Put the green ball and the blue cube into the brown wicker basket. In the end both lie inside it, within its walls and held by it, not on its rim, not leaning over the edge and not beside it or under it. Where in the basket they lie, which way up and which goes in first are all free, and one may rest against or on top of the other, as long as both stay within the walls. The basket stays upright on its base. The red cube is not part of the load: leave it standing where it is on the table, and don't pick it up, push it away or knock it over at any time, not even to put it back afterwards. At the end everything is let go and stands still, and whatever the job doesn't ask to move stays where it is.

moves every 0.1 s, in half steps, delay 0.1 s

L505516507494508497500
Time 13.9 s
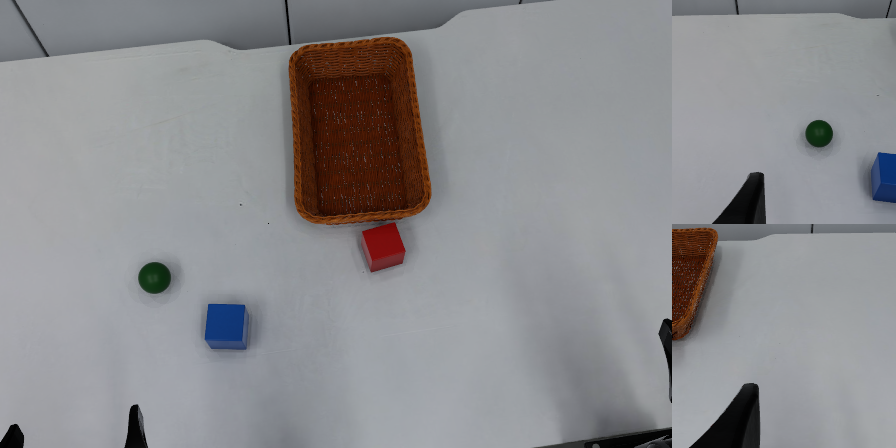C567 R589659296487546588599500515100 L441662270484548587598500518100

L510532514490514496500
L517556531481522495500
L520570546471526491500
L526580561461526491500
L530584570455522492500
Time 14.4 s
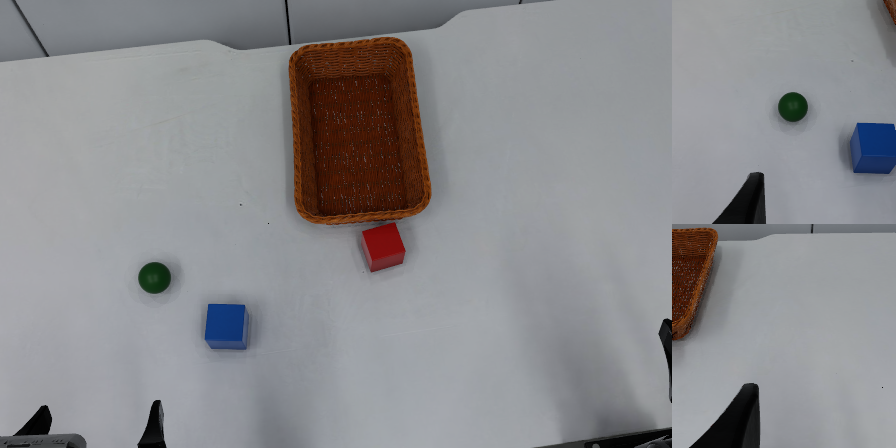C567 R589659296487546588599500515100 L445674276500562579600498501100

L536582575452516496500
L542578576452514496500
L545576579451506500485
L545570581453502504485
L552570586453498504492
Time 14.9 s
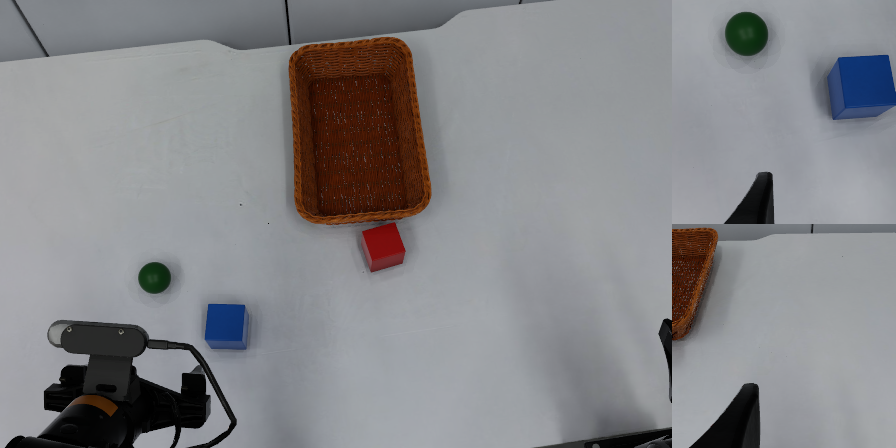C567 R589659296487546588599500515100 L452692290507587548600495494086

L554574589452496506500
L548574584456494507500
L544574577462492508500
L529560554475494506500
L518550534483496505500
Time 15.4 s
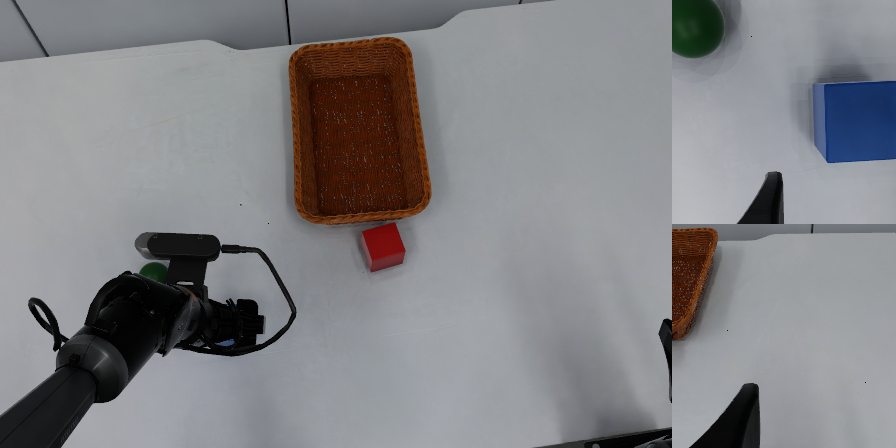C567 R589659296487546588599500515100 L462707306502598520600498499086

L508528514491498503500
L505512507
L503504505
L503502507
L503502507
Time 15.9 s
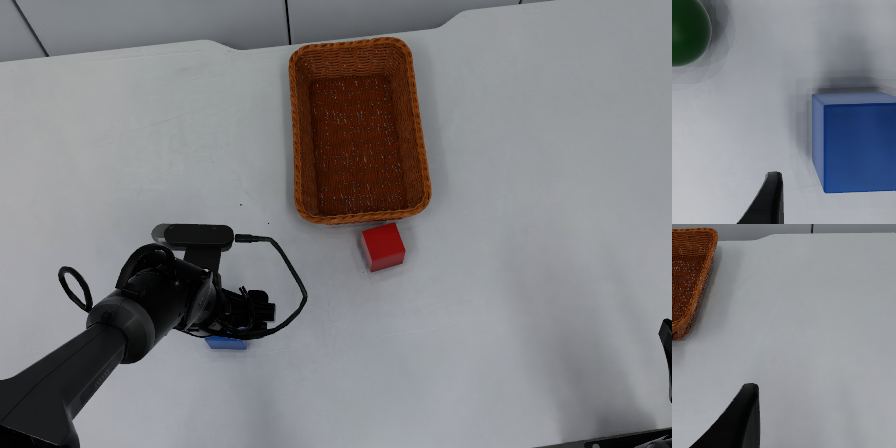C567 R589659296487546588599500515100 L462710307500599516600500500086

L503500505
L504500503
hold
hold
hold
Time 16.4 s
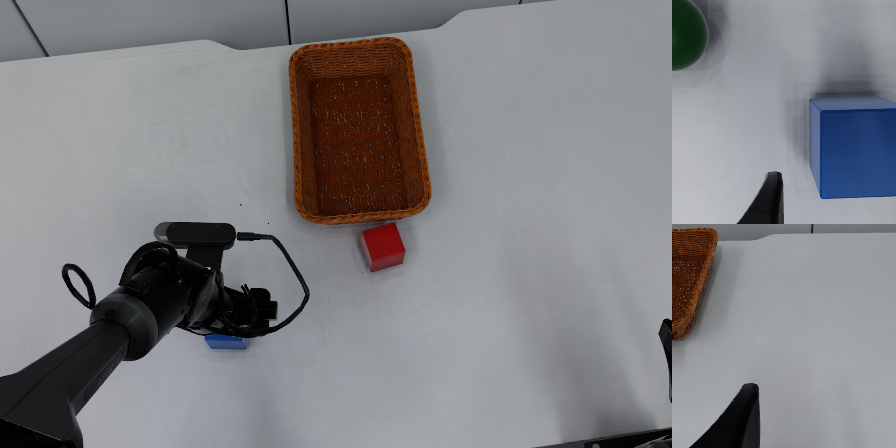C567 R589659296487546588599500515100 L463710308500599516600500500086

hold
L502520502
L503540505
L503562507
L502578502
L498570498
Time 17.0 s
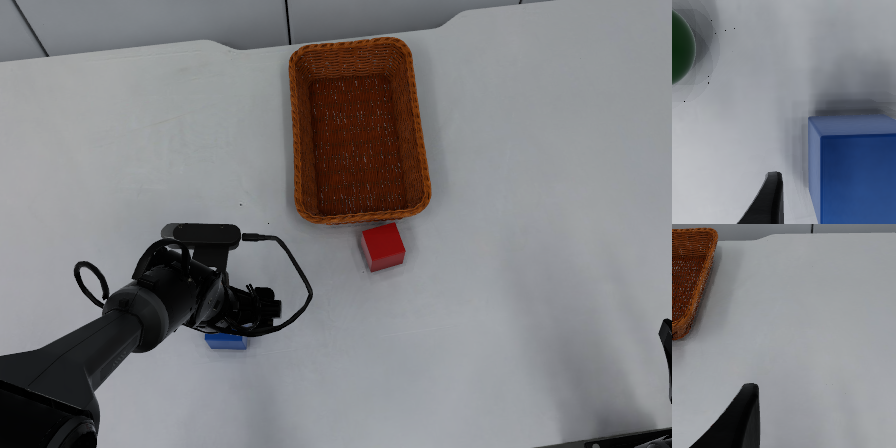C567 R589659296487546588599500515100 L463719310501599517600500500086

L497556495
L497532493
L495516493
L495506491
L494504489
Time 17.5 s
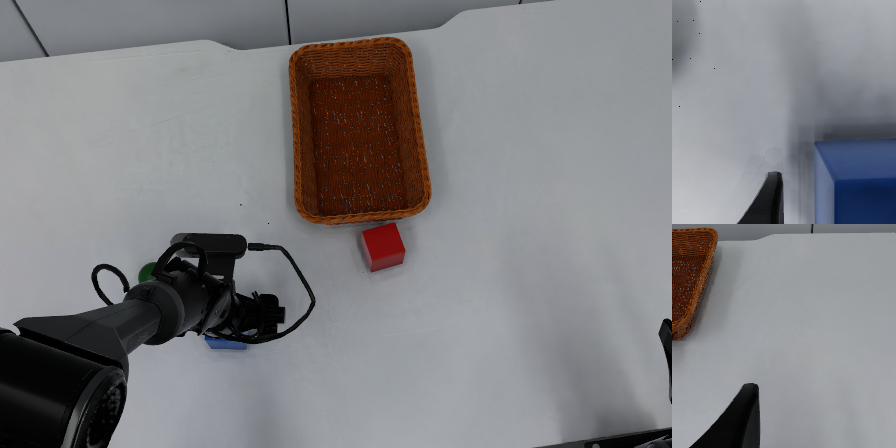C567 R589659296487546588599500515100 L464725311501598517600499499086

L494504489
L494504489
L495504491
L497502495
hold
hold
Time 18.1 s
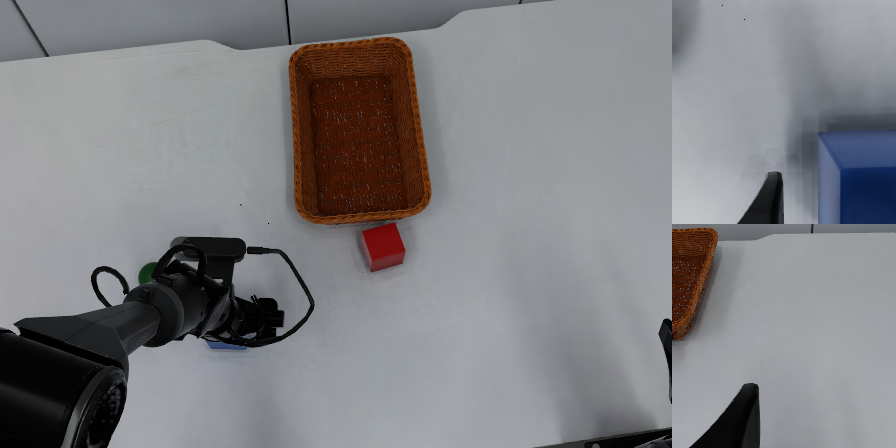C567 R589659296487546588599500515100 L463726309500599516600500499086

hold
L500500500500498500460
L500500500500498500460
L500500500500498500460
L500500500500500500460
L500500500500500500460
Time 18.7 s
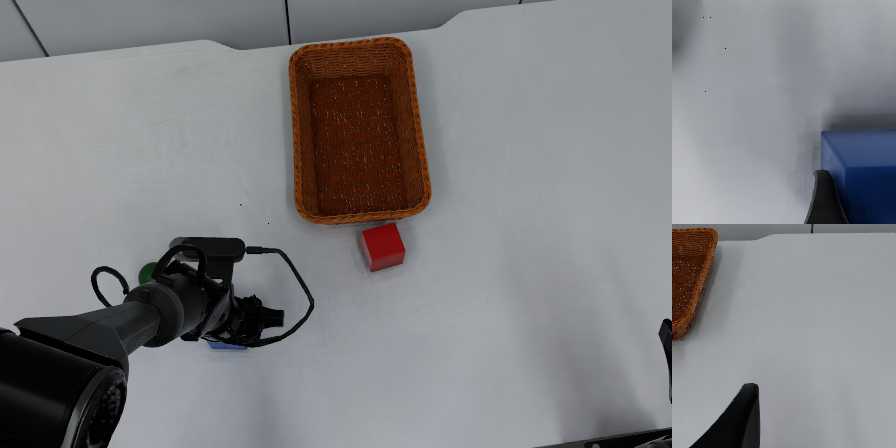C567 R589659296487546588599500515100 L463726309500599516600500500048

L500500500500500500460
L500500500500500500460
L500484500
L502466502
L511438516
L523416530502502500490
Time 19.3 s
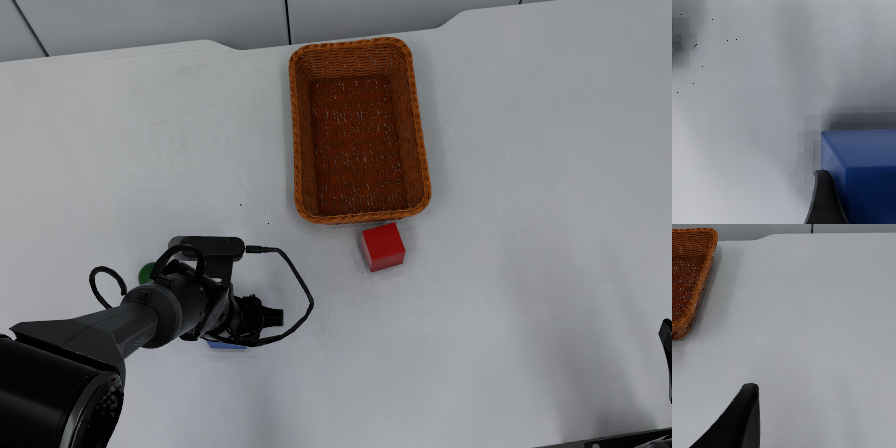C567 R589659296487546588599500515100 L463723309500599516600500500048

L546404561506506499490
L566404578509508497490
L579414595511512496490
L586428600509512497490
L588448603509514497490
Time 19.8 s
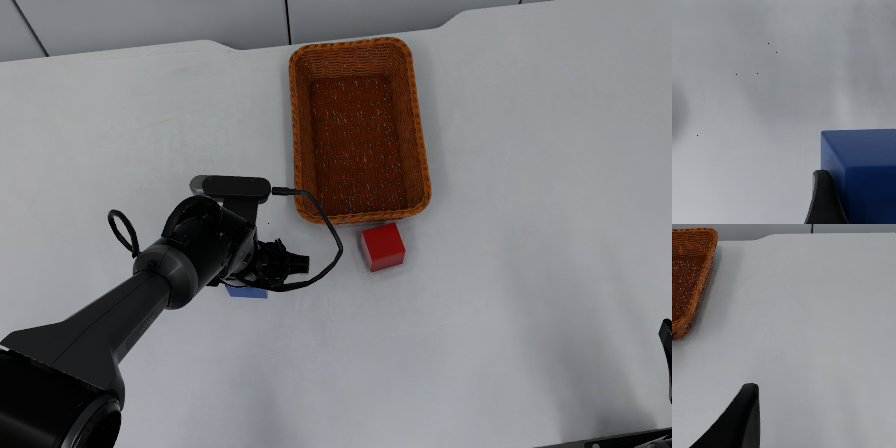C567 R589659296487546588599500515100 L474706327501598522600500495048

L590458603509514497490
L589464605509514497490
L591468605509514497490
L593474606509514497490
L594480604509514497490
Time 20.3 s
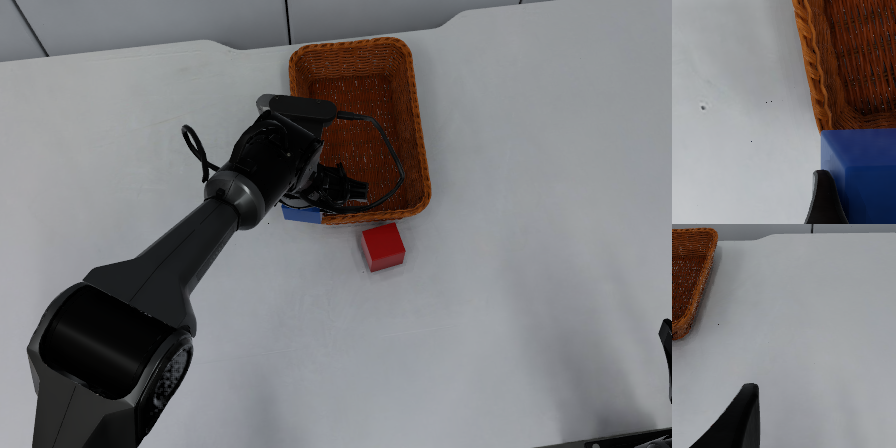C567 R589659296487546588599500515100 L492700350503596528599500487048

L582490589506512499490
L570498573504510499490
L551506545502506498490
L536512527
L523504510
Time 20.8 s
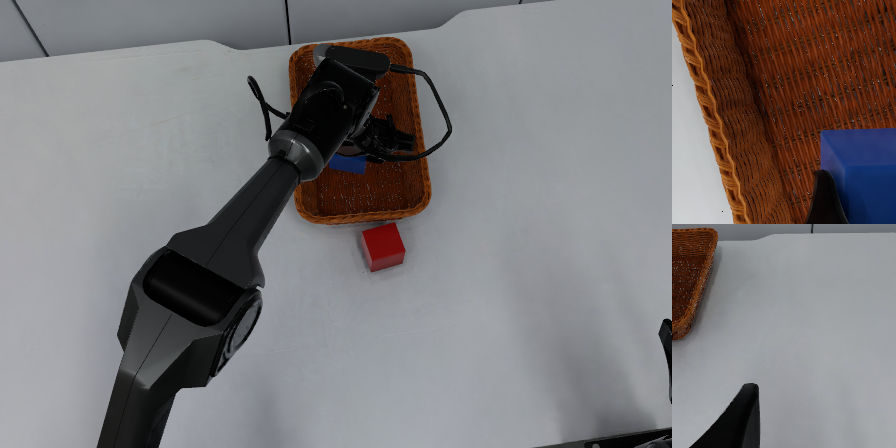C567 R589659296487546588599500515100 L504704366504595531598501483048

L515494505
L514484500
L514482500
L512482500
L513484498
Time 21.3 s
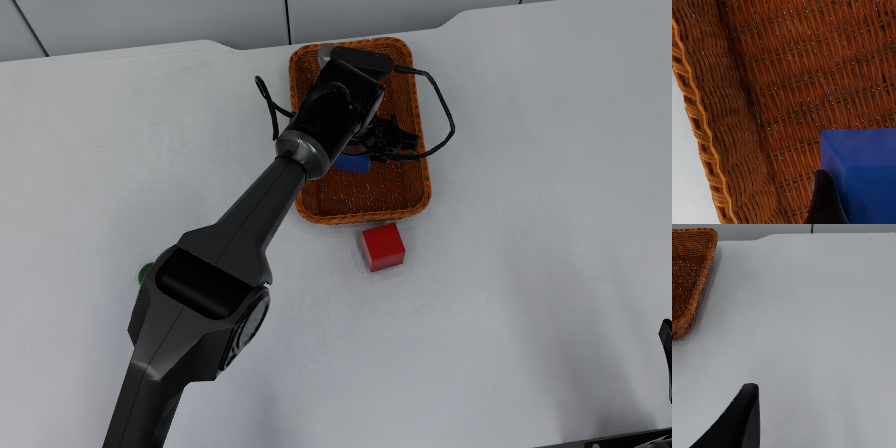C567 R589659296487546588599500515100 L504704366504595531598501483048

L511488498
L508490499
L504492501
L502494500
hold
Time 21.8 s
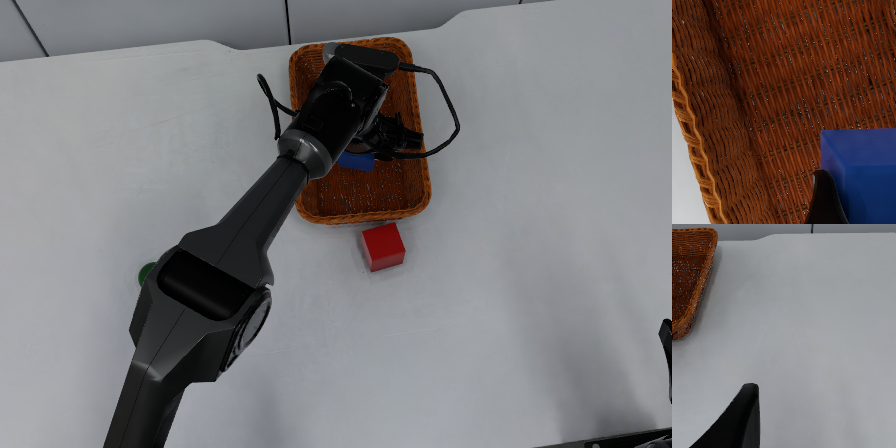C567 R589659296487546588599500515100 L506703366506595531598500481048

hold
L500516500
L502536500500502500490
L504560501
L506576503502504498490
L504578503
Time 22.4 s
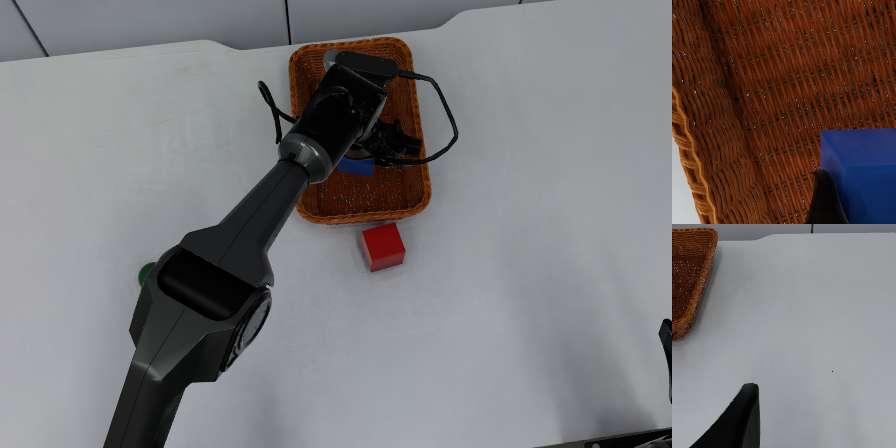C567 R589659296487546588599500515100 L506709366506595531598500480048

L502574502
L500554502
L499540504
L497526504502498500521
L498518502500498500521
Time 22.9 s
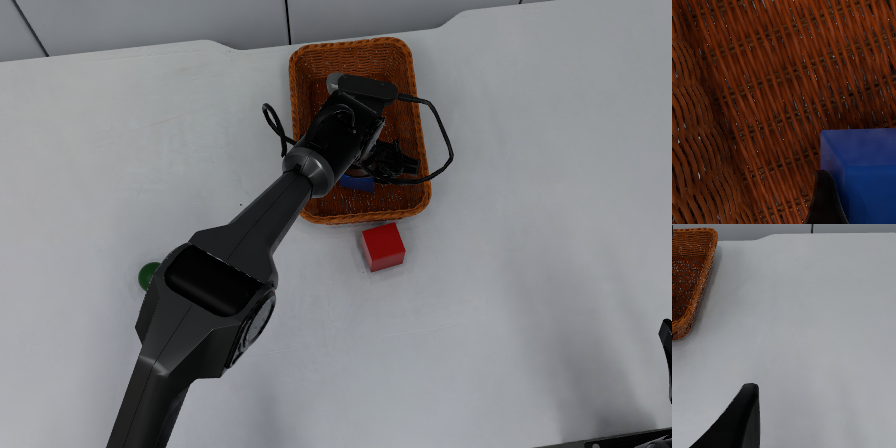C567 R589659296487546588599500515100 L507718366507595531598499479050

L498514502500498502517
L496514499
L496514499
L496514499
L496512501
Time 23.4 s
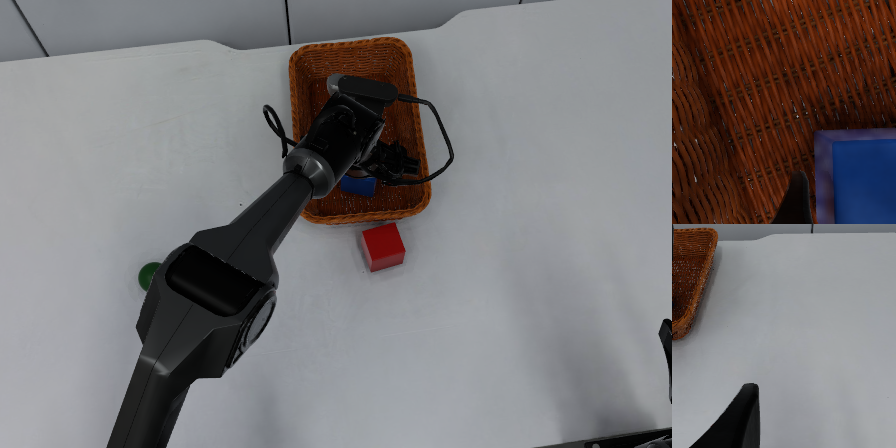C567 R589659296487546588599500515100 L507719366507595531598499479067

L496510501
L498504502
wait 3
L500476498
L499454496
L497418491
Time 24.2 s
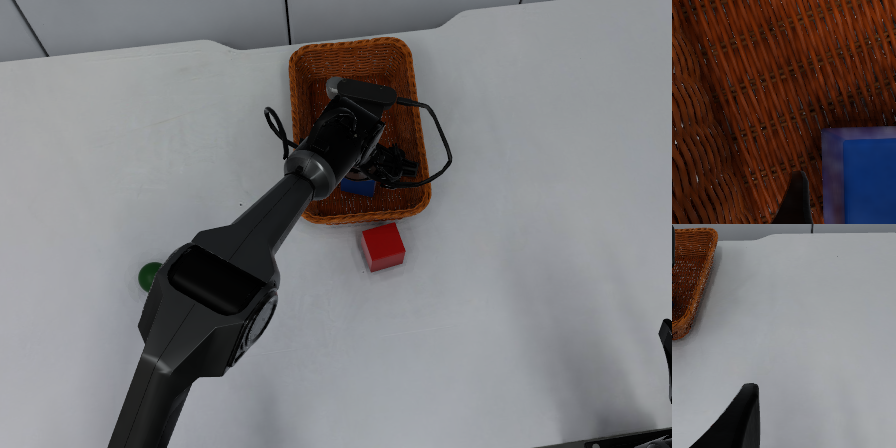C567 R589659296487546588599500515100 L506719365506595531598500480067

L496386485
L471374469498496498512
L445376452494492499512
L410426436490490500506
L383476427488486500500
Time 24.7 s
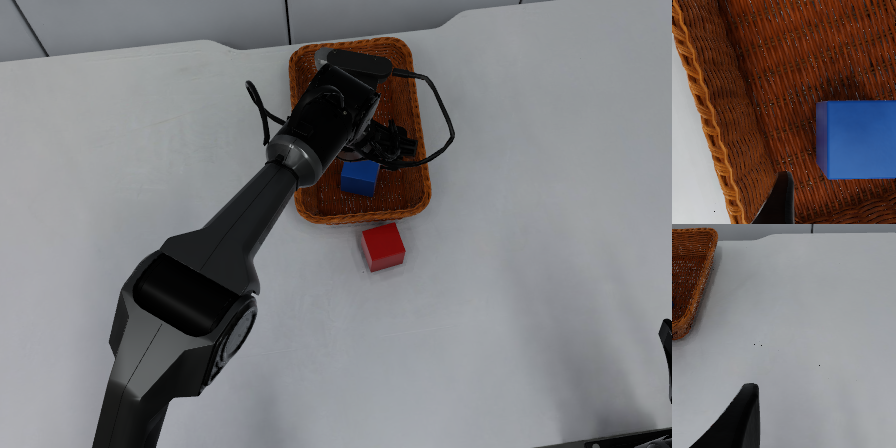C567 R589659296487546588599500515100 L500697360505595531599500483078

L367514424486484500500
L368526428490484498500
L372524429492486497500
L374522431492486497500
L374522431492486497500
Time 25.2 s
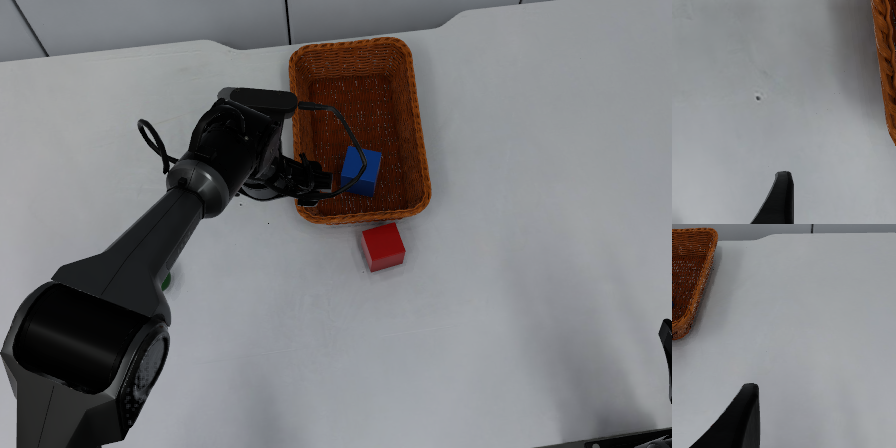C567 R589659296487546588599500515100 L472701344501597523600500495078

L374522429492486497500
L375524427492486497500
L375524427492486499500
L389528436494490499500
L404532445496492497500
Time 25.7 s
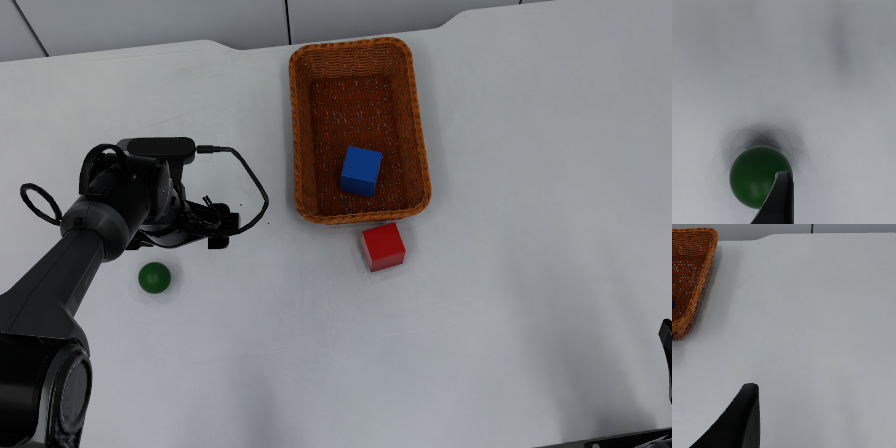C567 R589659296487546588599500515100 L445707329499599517600500506078

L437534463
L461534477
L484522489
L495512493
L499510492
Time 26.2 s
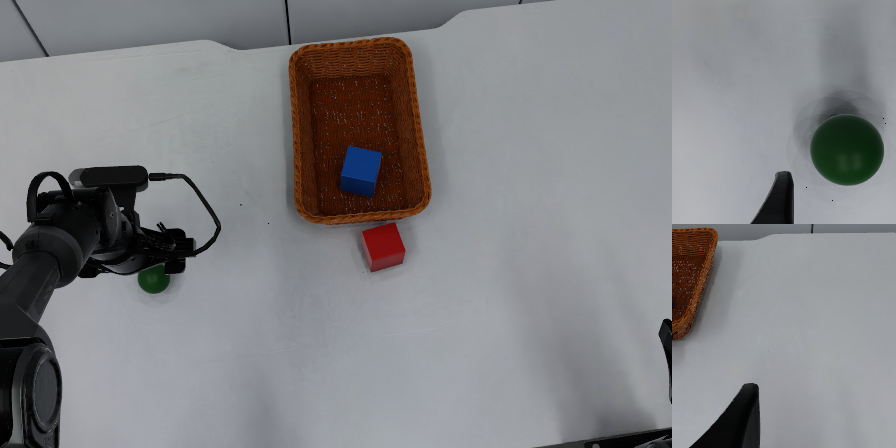C567 R589659296487546588599500515100 L437711326499598518600499507078

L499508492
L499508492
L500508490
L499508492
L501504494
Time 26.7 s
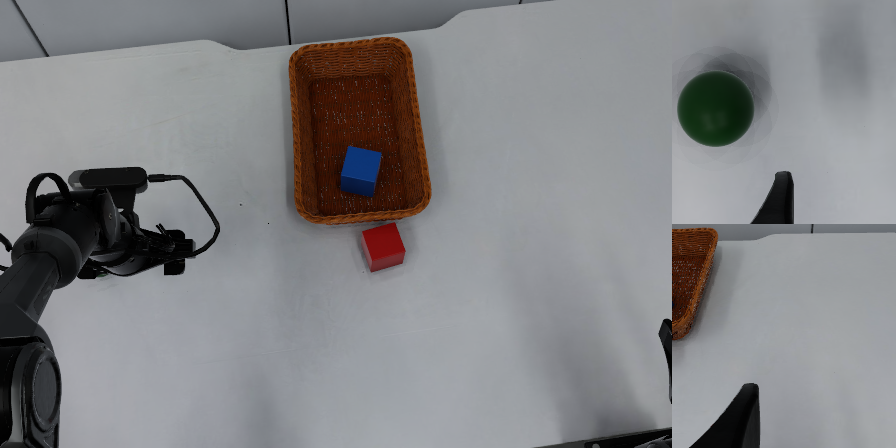C567 R589659296487546588599500515100 L437712325500599517600499507078

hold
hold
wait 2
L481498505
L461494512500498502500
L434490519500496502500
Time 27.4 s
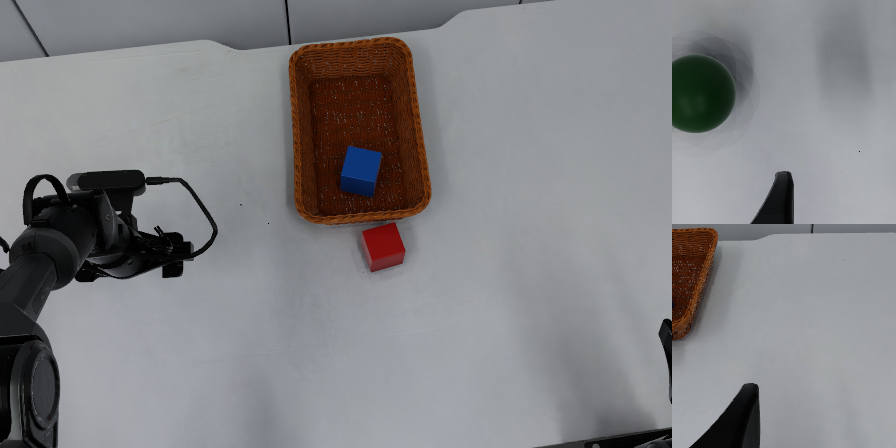C567 R589659296487546588599500515100 L434713325500599516600499508078

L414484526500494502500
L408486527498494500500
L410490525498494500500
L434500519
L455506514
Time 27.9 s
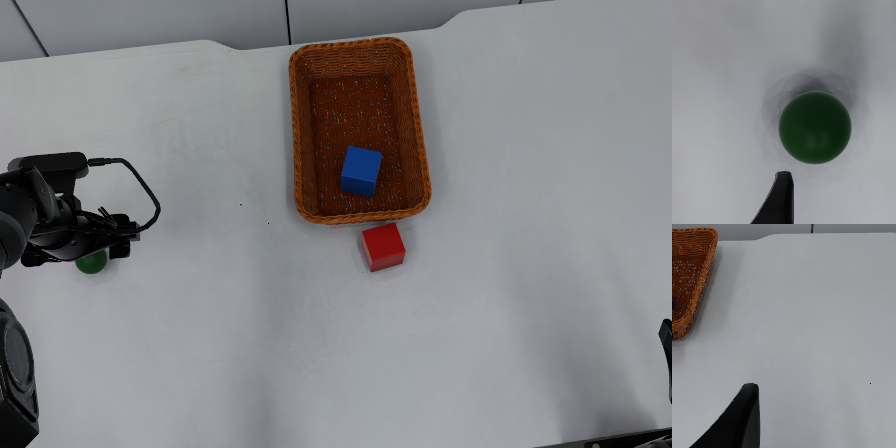C567 R589659296487546588599500515100 L416711330499599516599499513078

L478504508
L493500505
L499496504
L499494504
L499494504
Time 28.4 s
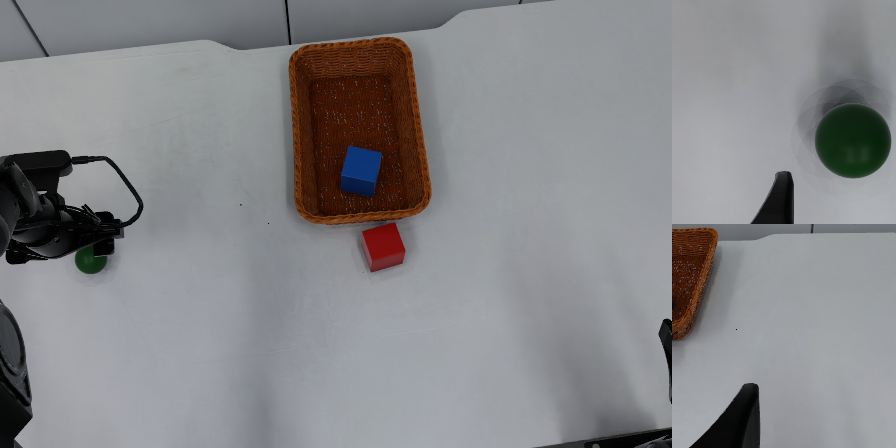C567 R589659296487546588599500515100 L414713330499599516599499513078

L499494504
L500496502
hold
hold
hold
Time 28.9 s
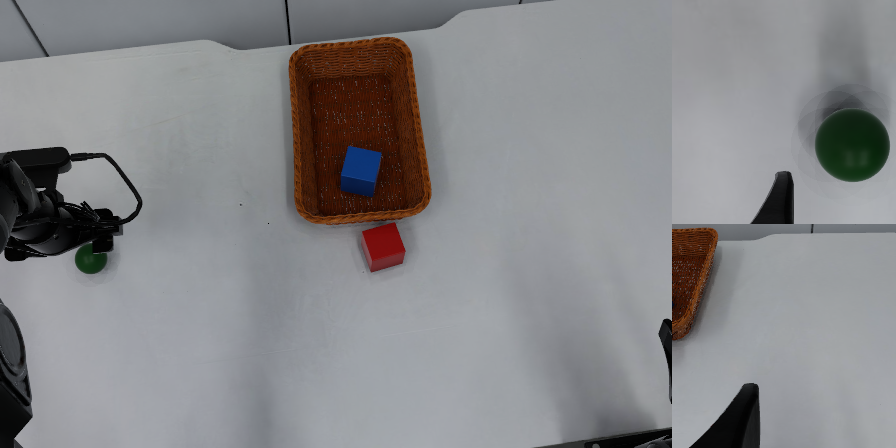C567 R589659296487546588599500515100 L414712331499599516599499512078

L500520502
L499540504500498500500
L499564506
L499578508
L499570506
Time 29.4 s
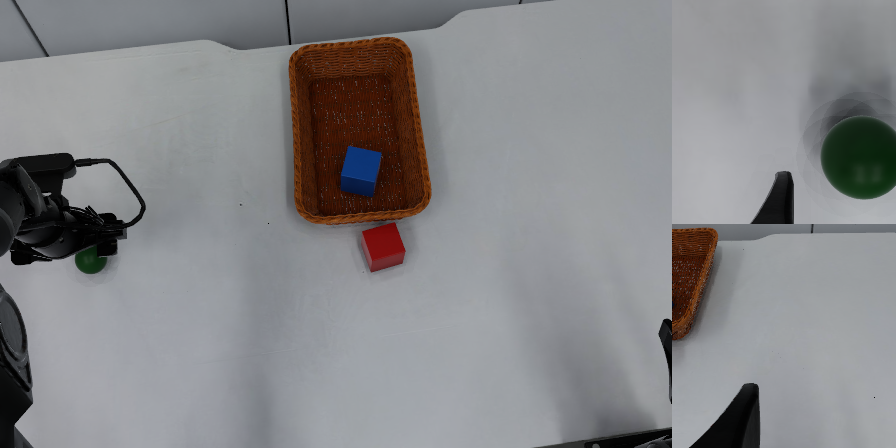C567 R589659296487546588599500515100 L413720332499599515599499513078

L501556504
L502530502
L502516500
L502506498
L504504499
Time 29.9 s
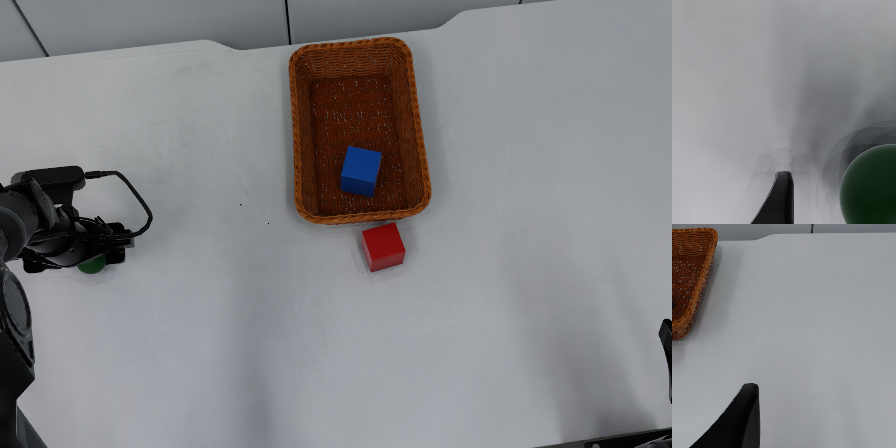C567 R589659296487546588599500515100 L413727333499599515599499514078

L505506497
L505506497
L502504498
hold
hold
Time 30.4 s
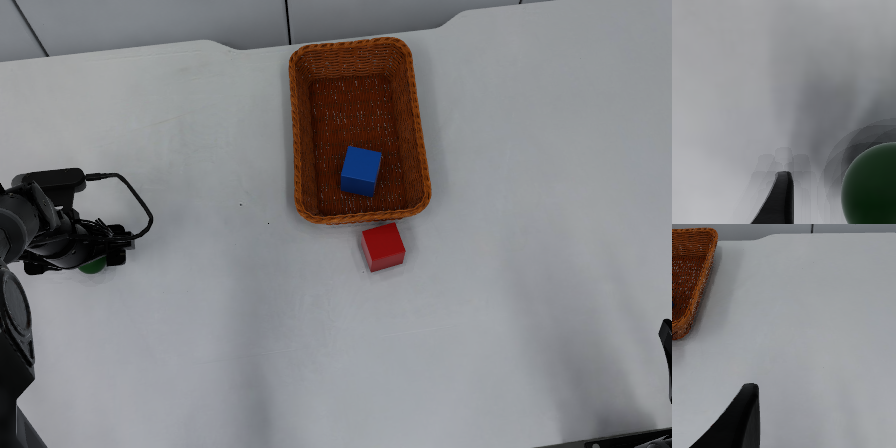C567 R589659296487546588599500515100 L413727332499599516599499514078

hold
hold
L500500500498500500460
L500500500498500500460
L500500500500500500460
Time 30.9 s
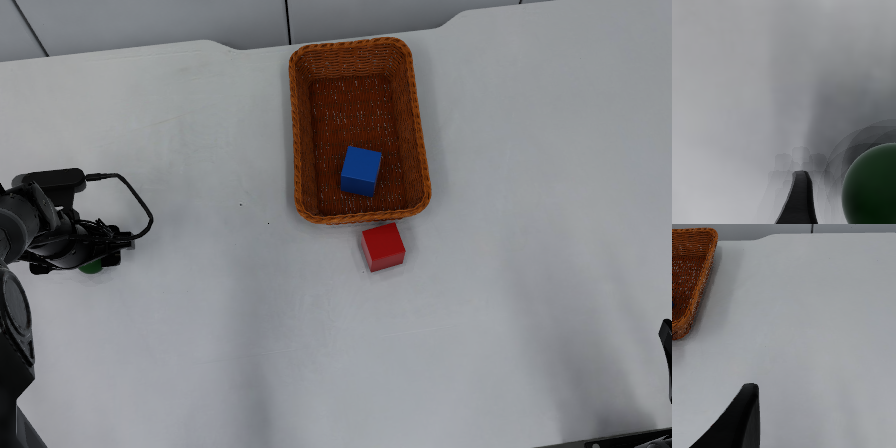C567 R589659296487546588599500515100 L413728332499599516599499514046

L500498500500500500460
L500498500500500500460
L500498500500500500460
L500498500500500500460
L504480503
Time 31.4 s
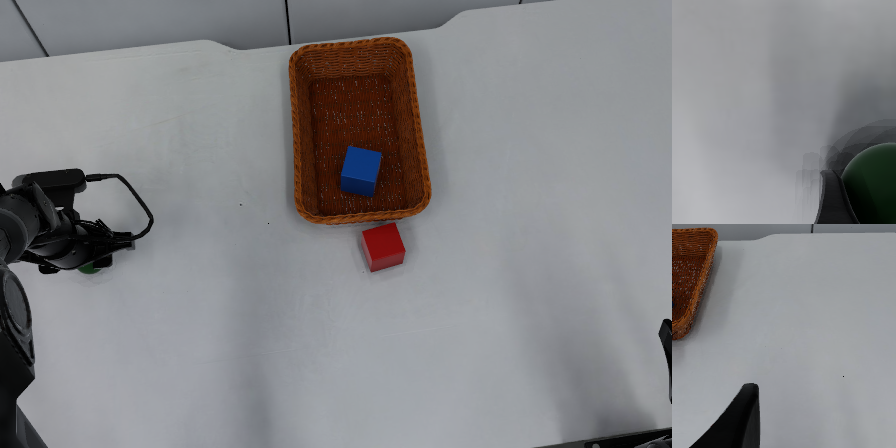C567 R589659296487546588599500515100 L413728332499599516599499514042

L506464503
L526438517
L542416530
L573410549508504503490
L595414561514506502490
L614428569518508501490
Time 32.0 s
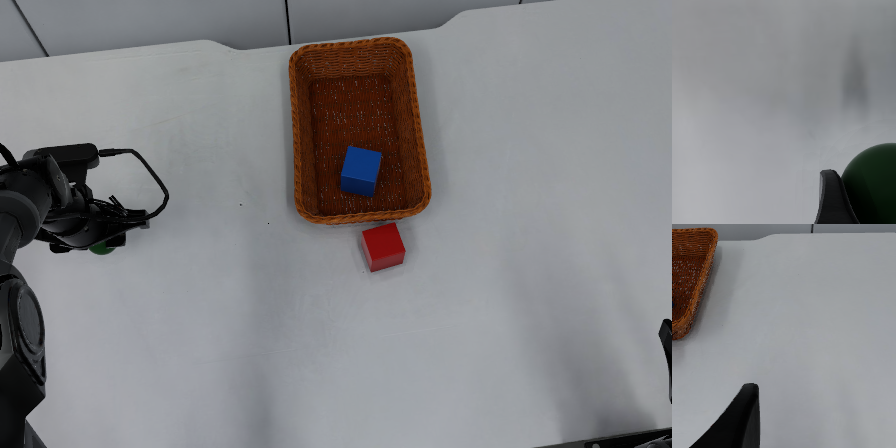C567 R589659296487546588599500515100 L425715338500599517599498512042

L621438574520510501490
L625446577522510502490
L624452579524510502490
L624462579524512500490
L626472581524512500490
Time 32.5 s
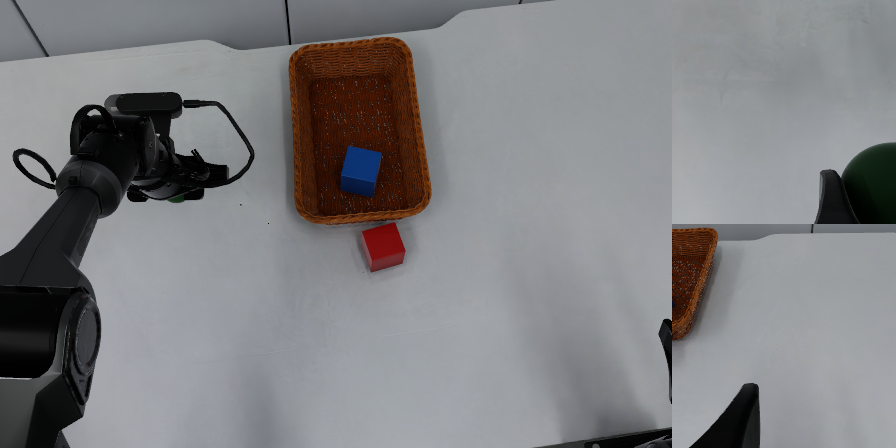C567 R589659296487546588599500515100 L451705353501595530600498503042

L628476583526512501490
L629476585526512501490
L629478585526512501490
L629480585526512501490
L628486581524510500490
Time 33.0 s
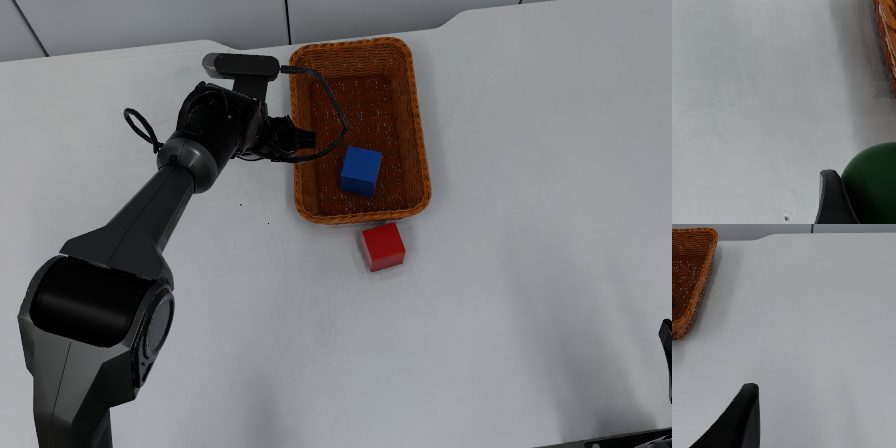C567 R589659296487546588599500515100 L479703370505590544600499492042

L628490579522510500490
L612498568516508501490
L597502560514506500490
L566510542508502501490
L542514530
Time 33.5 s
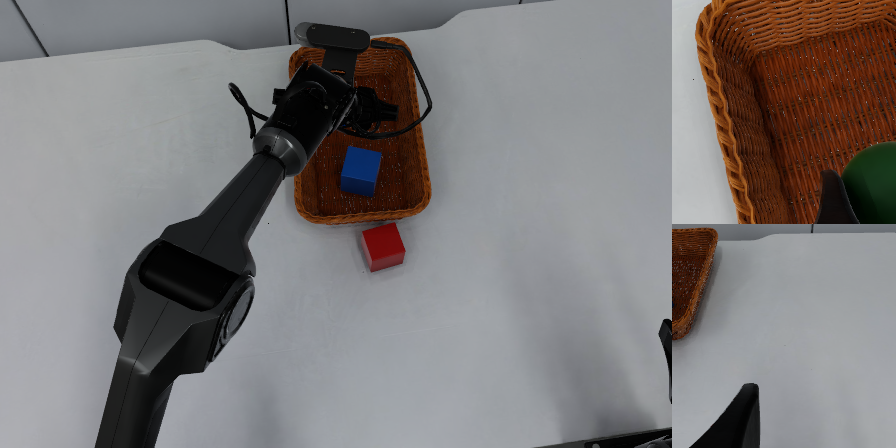C567 R589659296487546588599500515100 L502705383508584553599500485042

L518508515
L503498509
L499490506
L499486508
L499484508
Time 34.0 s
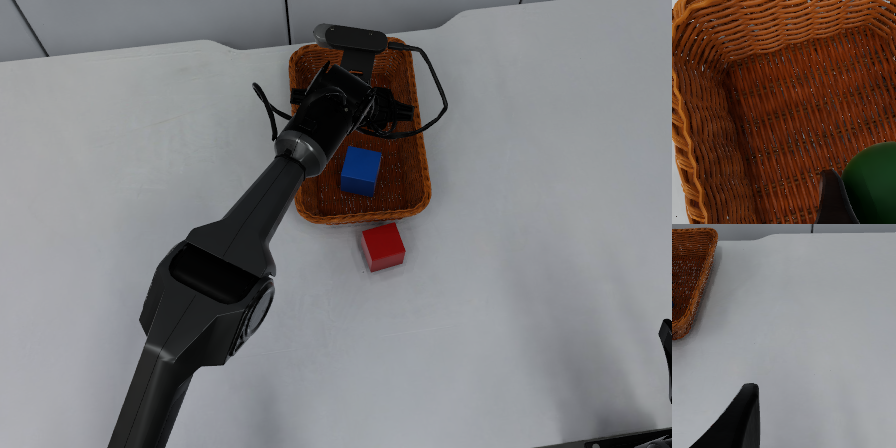C567 R589659296487546588599500515100 L504708384507585553599500486042

L499484508
L499490506
L499494504
L500496502
hold
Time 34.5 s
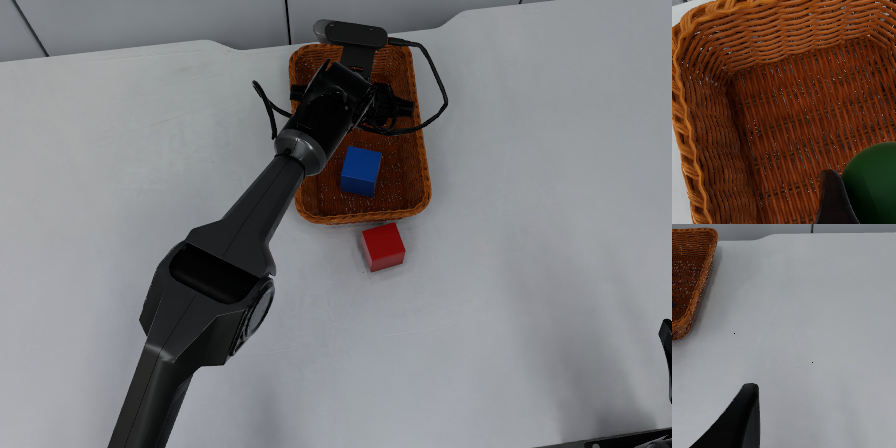C567 R589659296487546588599500515100 L504706385507584554599500486042

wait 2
L502518500
L504538501
L506562501502500498490
L506584501
L506582501
L506570501
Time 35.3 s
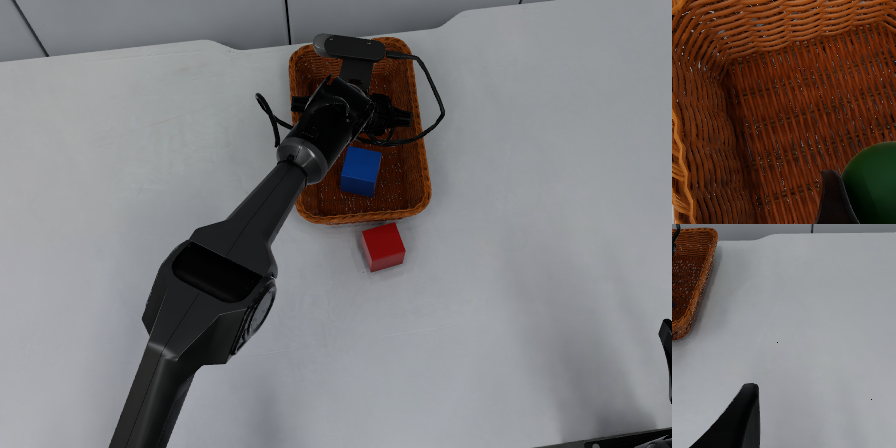C567 R589659296487546588599500515100 L504716385507583555599500487042

L506548501
L506532501
L504518499500502498521
L504512499500502498521
L504510499500502500518
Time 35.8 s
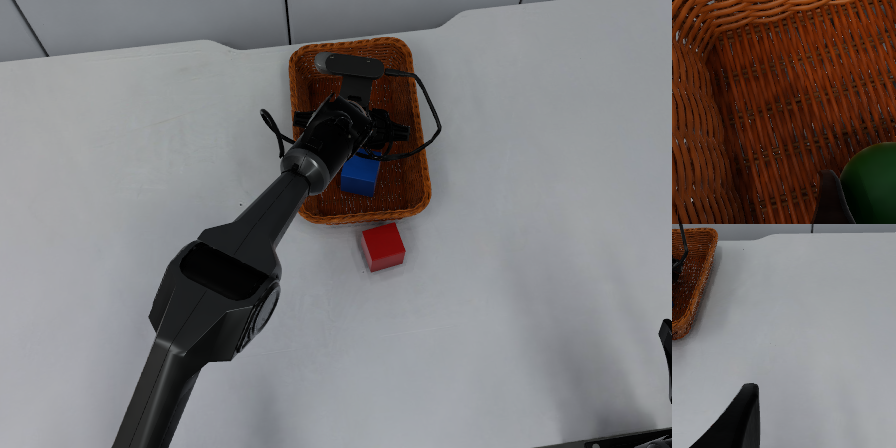C567 R589659296487546588599500515100 L505722386507583555599500487059

L502508498
L502508498
L502508498
L502508498
L502506498
L502504498
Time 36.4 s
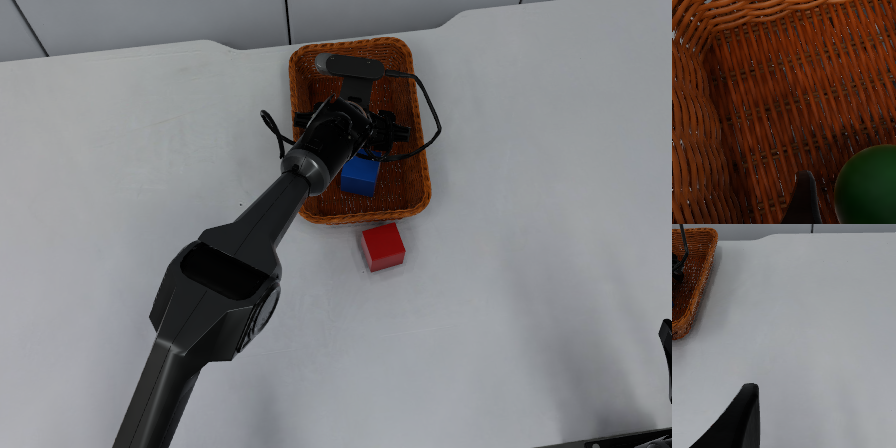C567 R589659296487546588599500515100 L505723386507583555599500487062

L500504498
hold
hold
hold
hold
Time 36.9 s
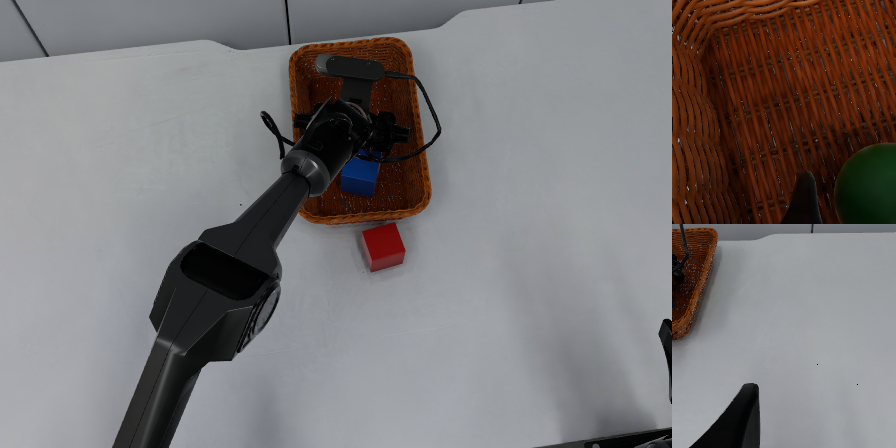C567 R589659296487546588599500515100 L505723386507583555599500487062

hold
L499478492
L498454486
L495416473
L490380464
L486374453502500498537
L481382446502498498537
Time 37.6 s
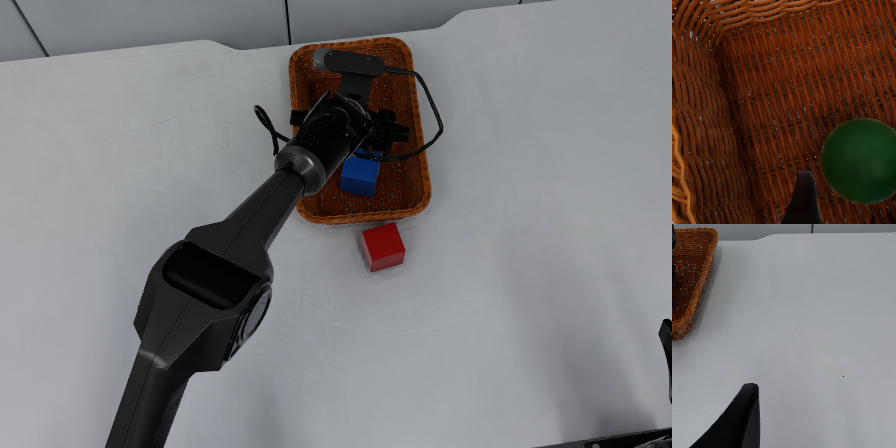C567 R589659296487546588599500515100 L504709380508583555599500485076

L482412452500498500523
L483436460500498500505
L488464476
L490480486
L493488495
